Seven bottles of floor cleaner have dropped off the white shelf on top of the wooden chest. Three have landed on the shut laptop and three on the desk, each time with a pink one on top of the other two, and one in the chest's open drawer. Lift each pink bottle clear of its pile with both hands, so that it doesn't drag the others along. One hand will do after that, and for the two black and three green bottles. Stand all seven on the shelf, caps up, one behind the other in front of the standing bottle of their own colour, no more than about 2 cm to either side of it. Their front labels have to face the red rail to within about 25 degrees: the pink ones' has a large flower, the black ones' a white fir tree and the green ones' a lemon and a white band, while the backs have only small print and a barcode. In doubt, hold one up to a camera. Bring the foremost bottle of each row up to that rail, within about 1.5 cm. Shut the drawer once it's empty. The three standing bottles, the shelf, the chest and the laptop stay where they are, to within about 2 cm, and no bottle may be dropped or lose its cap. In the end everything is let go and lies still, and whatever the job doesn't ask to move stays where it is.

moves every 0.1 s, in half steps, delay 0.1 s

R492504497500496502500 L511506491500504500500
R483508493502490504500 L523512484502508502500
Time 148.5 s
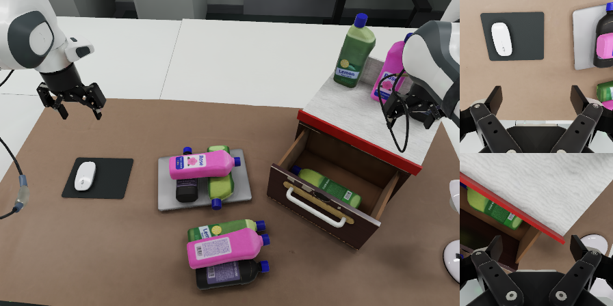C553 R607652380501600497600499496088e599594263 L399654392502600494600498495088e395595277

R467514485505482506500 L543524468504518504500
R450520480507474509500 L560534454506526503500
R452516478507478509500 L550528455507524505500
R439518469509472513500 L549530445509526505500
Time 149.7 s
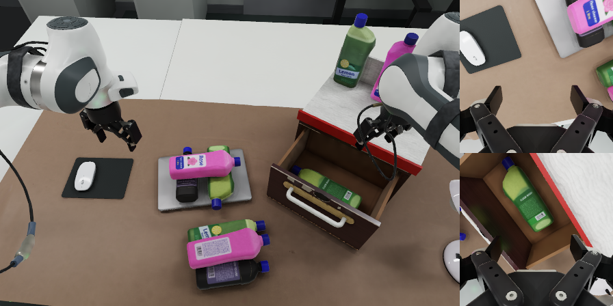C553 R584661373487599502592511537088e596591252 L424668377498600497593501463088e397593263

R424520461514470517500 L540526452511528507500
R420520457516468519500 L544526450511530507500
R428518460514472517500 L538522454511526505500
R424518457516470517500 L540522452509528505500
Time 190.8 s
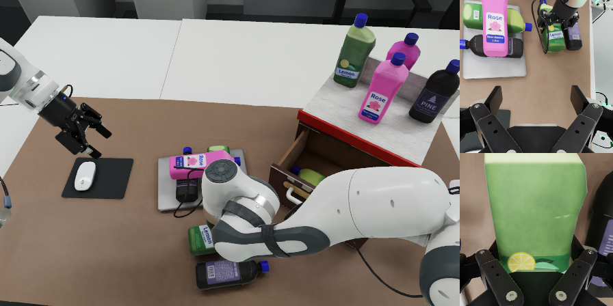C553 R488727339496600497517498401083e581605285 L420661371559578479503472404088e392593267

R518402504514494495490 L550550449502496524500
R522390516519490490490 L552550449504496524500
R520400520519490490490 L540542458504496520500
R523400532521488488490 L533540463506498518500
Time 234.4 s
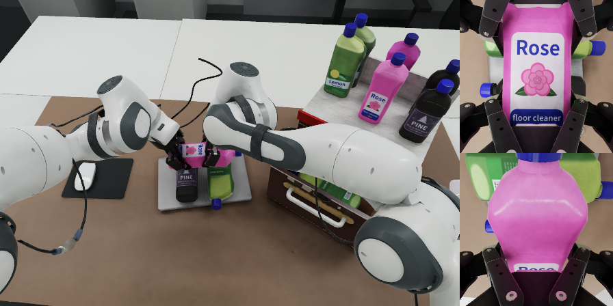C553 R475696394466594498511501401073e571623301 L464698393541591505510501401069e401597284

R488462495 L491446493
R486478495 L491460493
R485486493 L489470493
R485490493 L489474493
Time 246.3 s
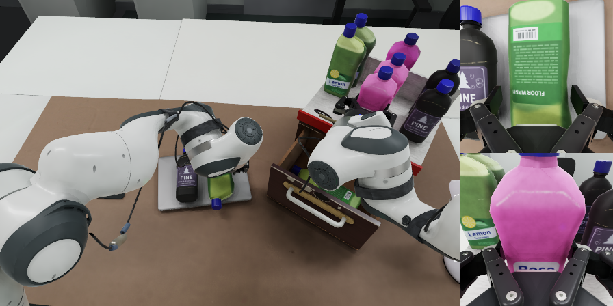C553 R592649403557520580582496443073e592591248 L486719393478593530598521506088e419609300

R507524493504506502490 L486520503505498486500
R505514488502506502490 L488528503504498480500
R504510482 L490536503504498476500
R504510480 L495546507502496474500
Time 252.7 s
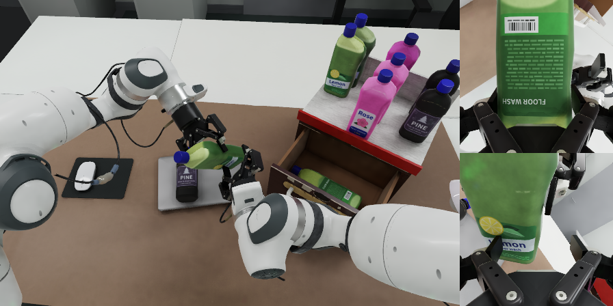C553 R500677382481516597560424524088e582595262 L488674374555547431572431510084e397618317

R506540503490502501500 L504480518499498490490
R504530502492502501500 L503490510499498494490
R502514502 L502498504
hold
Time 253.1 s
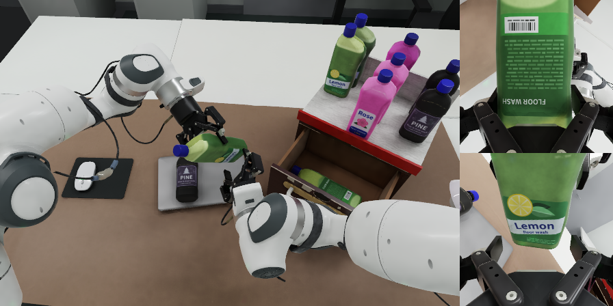C553 R500683383482520596560425527088e582596264 L488671376558544432568428511084e396619319

R500496498 L502502496
R502494496
R504496496
R504496496
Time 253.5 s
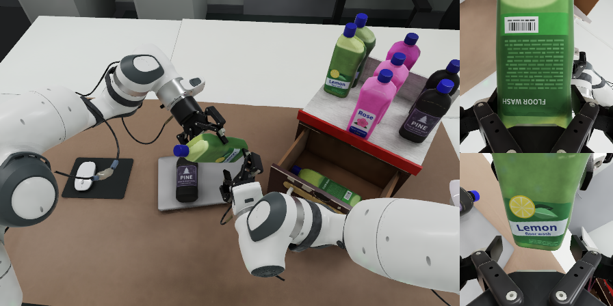C553 R500683383482520596560425527088e582596265 L488671376558544432568427511084e396620319

R504496496
R504496496
R502496496
R502496496
R502496496
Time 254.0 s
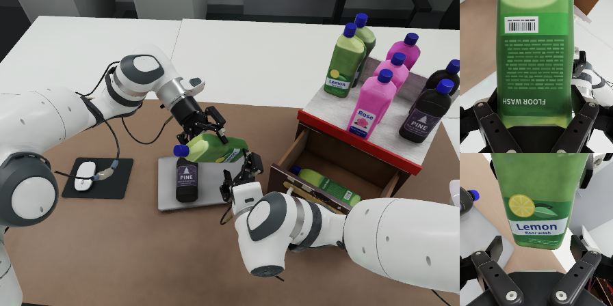C553 R500683383482520596561425527088e582596264 L488671376558544432568427511084e396620319

R501494508498496496500
R500494520493494493500
R500496524491494493500
R501500528493496493500
R494504525495498494500
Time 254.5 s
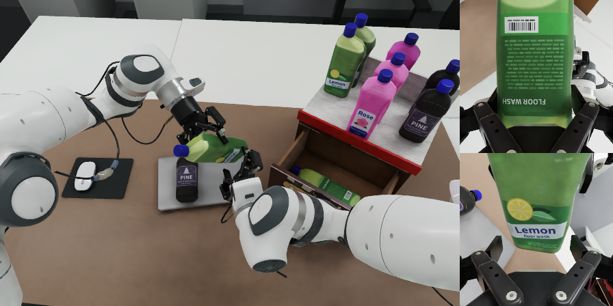C553 R500682385480524595559425531088e582596264 L488671376558544432568428511084e396619319

R490510521
R484516520
R480522522500502498500
R478526524502504500500
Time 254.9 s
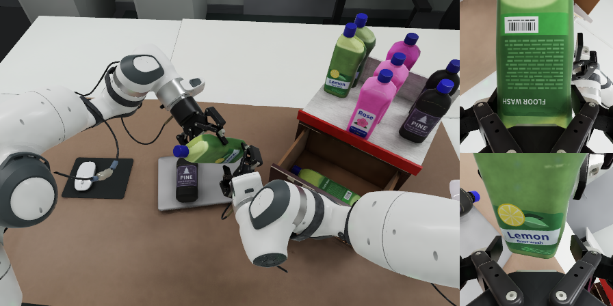C553 R499681386480524595558425532088e582596265 L488671375558545432569428511084e396619318

R474526528504506502500 L502502504
R475522534511512505500
R473518539513516507500
R474514541515516509500
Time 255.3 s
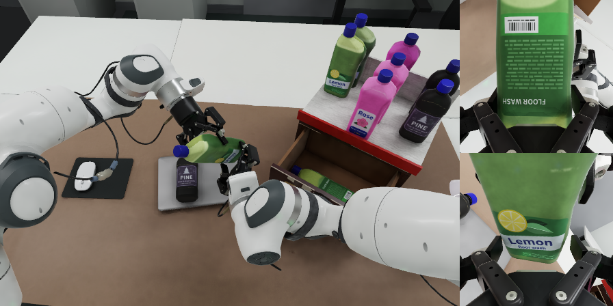C553 R498681389484521596561425526088e581597269 L488671376558545432569428511084e396619318

R474510543513516509500
R480506540511512509500
R483504536509510507500
R490504525507506505500
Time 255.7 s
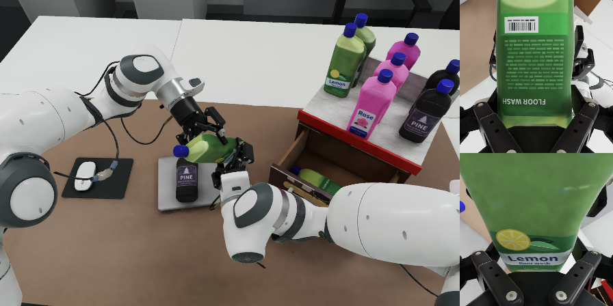C553 R495681393488515598564426519088e579600274 L488671376558545432569428511084e396619318

R493504517504506504500
R500504504504504504500
R506504495504504504500
R505504493504504504475
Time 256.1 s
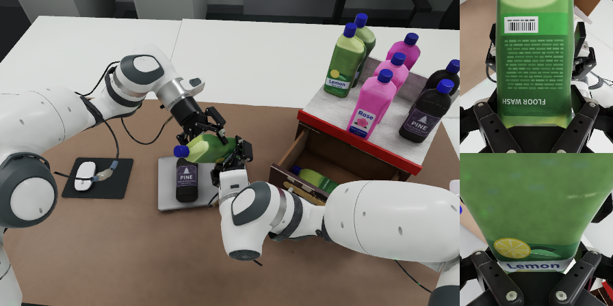C553 R495681394489515598565426518088e578600275 L488671376558545432569428511084e396619318

R507504491504504504475
R505504493504504502475
R506502497504504502481
R509502493504504502481 L498500496
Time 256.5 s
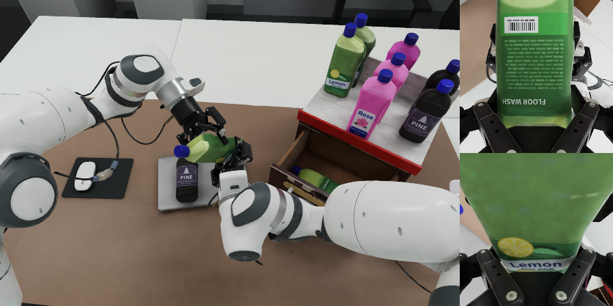C553 R495681394489515598565426519081e578600275 L488671376558545432568428511084e396619318

R513500487504504502481 L497502494
R514502483 L497502494500502500514
R518502478 L498500496500502500505
R513502487 L498498500500502500505
R506502495 L497496506
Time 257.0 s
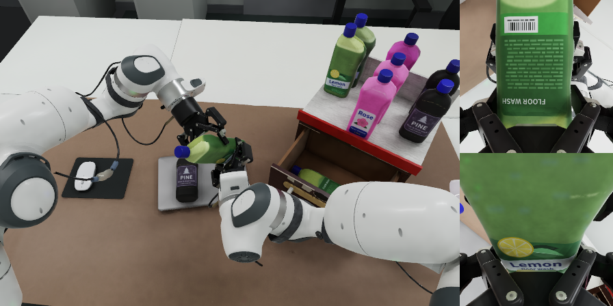C553 R496682393490516598566427519081e578600275 L489671375558545432568428511088e397619318

R505494491506502501490 L497496512
R511492485506502501490 L496496520
R516492472506502501490 L493492535
R522492460 L492490547
